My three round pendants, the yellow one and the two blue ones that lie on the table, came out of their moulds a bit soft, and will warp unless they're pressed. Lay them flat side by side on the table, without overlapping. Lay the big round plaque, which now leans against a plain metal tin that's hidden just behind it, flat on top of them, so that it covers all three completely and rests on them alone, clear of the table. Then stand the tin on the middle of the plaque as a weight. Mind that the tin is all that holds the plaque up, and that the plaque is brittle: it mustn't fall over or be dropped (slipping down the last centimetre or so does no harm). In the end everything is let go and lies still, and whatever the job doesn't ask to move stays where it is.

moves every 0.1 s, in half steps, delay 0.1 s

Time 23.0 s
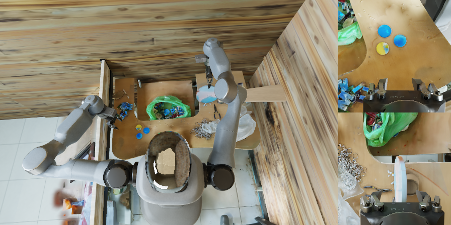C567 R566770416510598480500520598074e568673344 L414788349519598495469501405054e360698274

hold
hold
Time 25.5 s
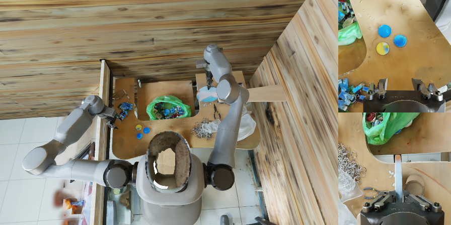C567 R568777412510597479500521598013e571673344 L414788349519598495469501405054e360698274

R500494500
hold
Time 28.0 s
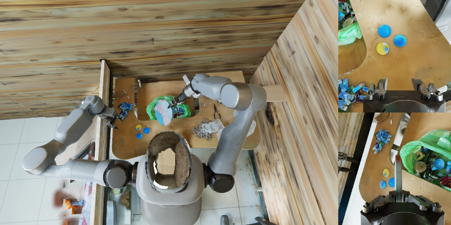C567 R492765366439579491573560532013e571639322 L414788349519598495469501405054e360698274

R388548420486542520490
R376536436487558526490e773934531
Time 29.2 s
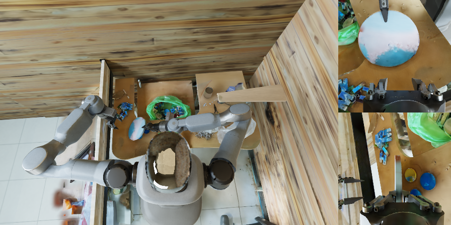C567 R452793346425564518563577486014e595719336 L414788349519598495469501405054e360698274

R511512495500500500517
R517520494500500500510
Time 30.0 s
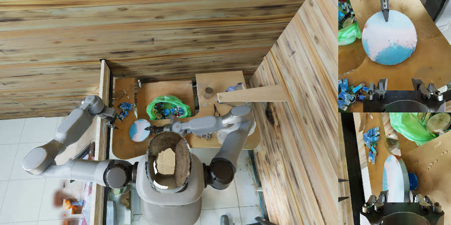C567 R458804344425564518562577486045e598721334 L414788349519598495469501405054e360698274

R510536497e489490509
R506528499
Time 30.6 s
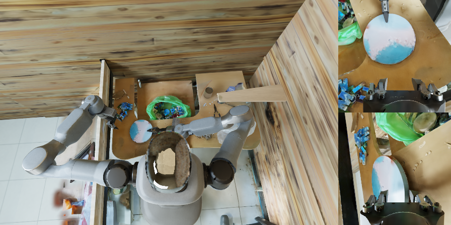C567 R462812344425564518563577485045e598719334 L414788349519598495469501405054e360698274

R515498494
R517498492
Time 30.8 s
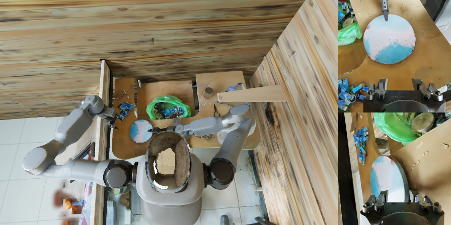C567 R464812343425564518563577486045e598718334 L414788349519598495469501405054e360698274

R521498491
R523498489
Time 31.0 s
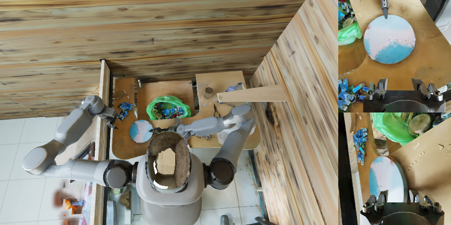C567 R466812343425564518563577486045e600717333 L414788349519598495469501405054e360698274

R515498492
R504498496e498492504
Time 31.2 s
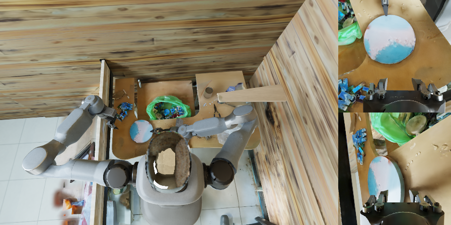C567 R468812343426564518563577486045e601717332 L414788349519598495469501405054e360698274

R498498496e495492507
R498500496
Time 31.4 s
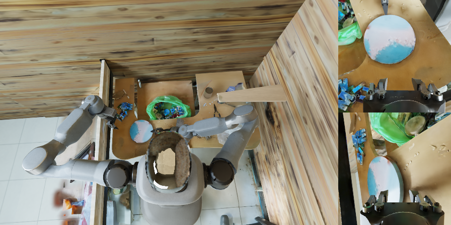C567 R468811343425564518563577486045e601716333 L414788349519598495469501405054e360698274

R498500496
R498498496
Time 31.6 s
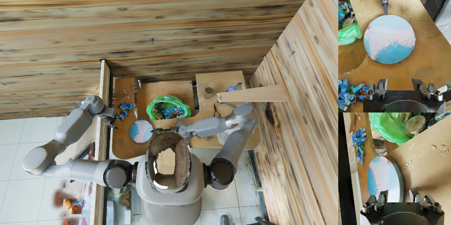C567 R468811342425564518563577486045e601716333 L414788349519598495469501405054e360698274

R498498496
hold
hold
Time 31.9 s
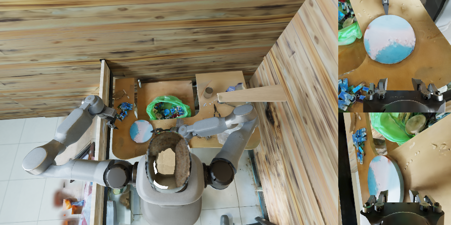C567 R468811342425564518562577486045e601716333 L414788349519598495469501405054e360698274

hold
R512478499499504494500
R526456499499510490500
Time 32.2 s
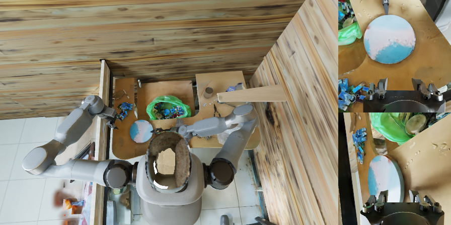C567 R469811342427566518564575484045e602714333 L414788349519598495469501405054e360698274

R540420517498518484540
R552402532497524476540
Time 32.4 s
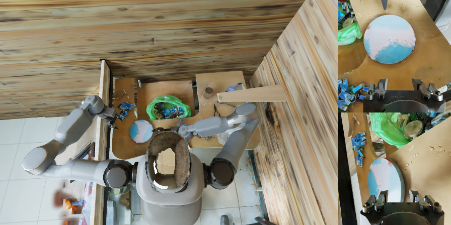C567 R472806343431569521567572481050e603710332 L414788349519598495469501405054e360698274

R558390550499526474536e543472469
R567398555497528474517e546520460
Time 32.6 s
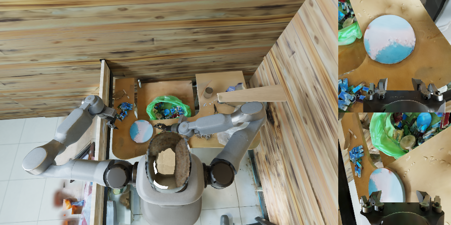C567 R481794348444578527573562472085e608705329 L414788349519598495469501405054e360698274

R578422567495532474507
R585440575497532472500
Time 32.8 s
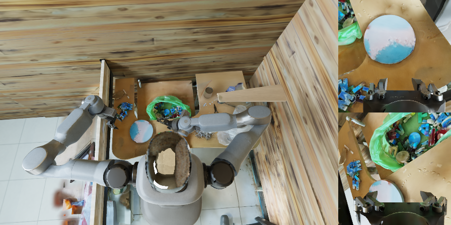C567 R489786354455584531575554462091e611706327 L414788349519598495469501405054e360698274

R596460583497532470500
R601468591497532472500e500490500
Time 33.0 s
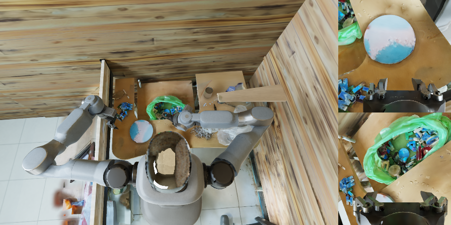C567 R497783359466588533576547455092e611706326 L414788349519598495469501405054e360698274

R603478593497534472500e496490504
R603482593497534472500
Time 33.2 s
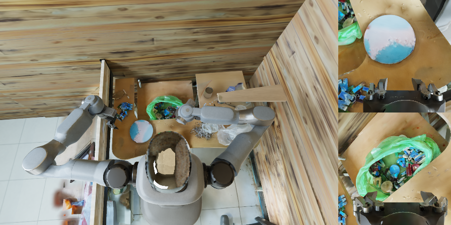C567 R510780370483592535574535443092e611704327 L414788349519598495469501405054e360698274

R601488593497530472500
R604494599499530472500
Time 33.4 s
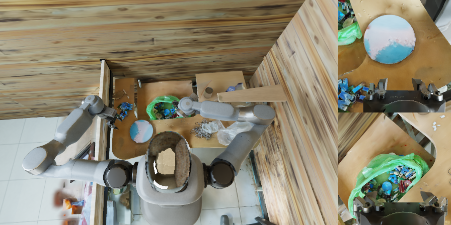C567 R520778378496594534571527435092e609701328 L414788349519598495469501405054e360698274

R606504596497528474500e482494516
R604510597497526476500e480502516
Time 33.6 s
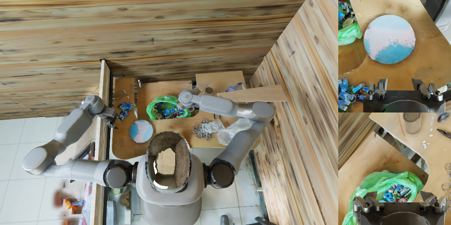C567 R528778385505594534568521430092e608699329 L414788349519598495469501405054e360698274

R602516595495526476500
R601518593495526476500
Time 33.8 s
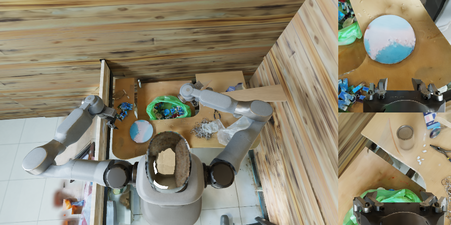C567 R541780396519593531562513423092e605699332 L414788349519598495469501405054e360698274

R604518595497526476500
R608522594497526476500
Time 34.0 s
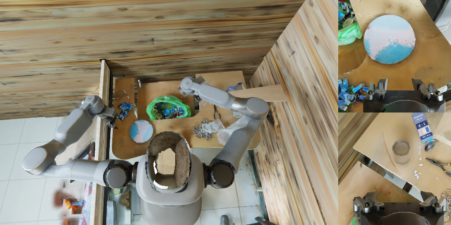C567 R550782406529592528556507418092e601699335 L414788349519598495469501405054e360698274

R600540577498522480500
R596556559498518486500
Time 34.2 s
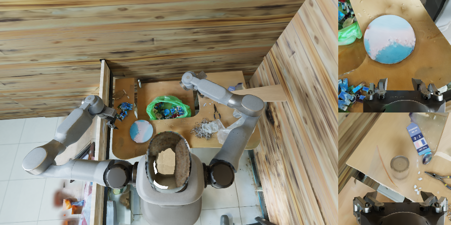C567 R558784412535590525552504414092e598699337 L414788349519598495469501405054e360698274

R568556532497510492500
R546542517499506494500
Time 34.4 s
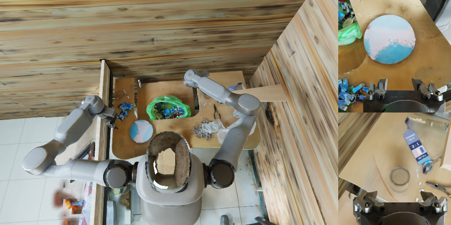C567 R568791417541589522547500412092e596702338 L414788349519598495469501405054e360698274

R519520510
R508510503
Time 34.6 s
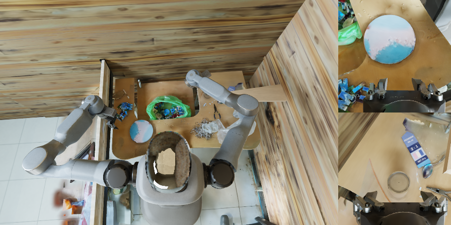C567 R570793418542588522546500411092e596703338 L414788349519598495469501405054e360698274

R502502502
hold
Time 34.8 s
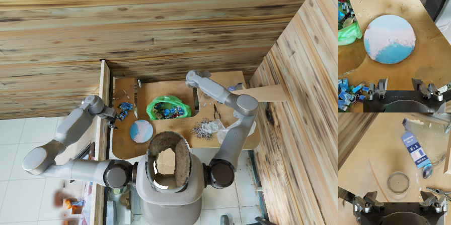C567 R570793418542588522546500411092e596704338 L414788349519598495469501405054e360698274

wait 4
R511518507
R519534512
R527546511
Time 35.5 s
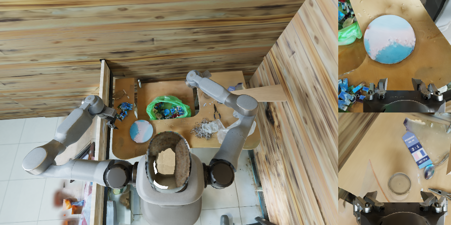C567 R571796420542588522546500411092e596705338 L414788349519598495469501405054e360698274

R527548511
R523542507498500500488
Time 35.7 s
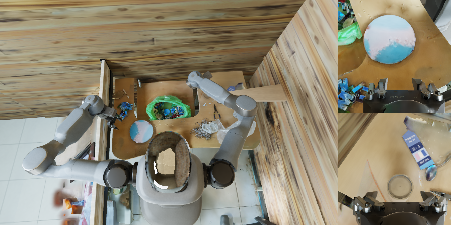C567 R573800421542588522546500411092e595707338 L414788349519598495469501405054e360698274

R519534506498500500488
R509516505500500500460
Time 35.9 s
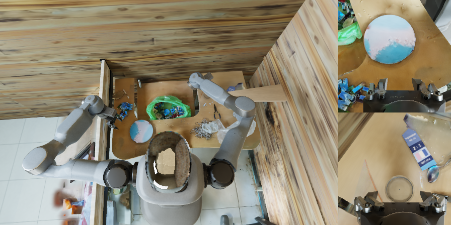C567 R576805422542588522546500411082e595709338 L414788349519598495469501405054e360698274

R504506500500500500464
R500500500500500500474
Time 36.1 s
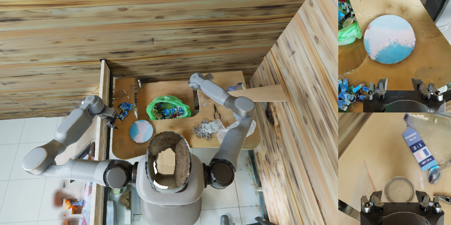C567 R576806422542588522546500411060e595710338 L414788349519598495469501405054e360698274

R498500500500500500487
R498500500500500500487
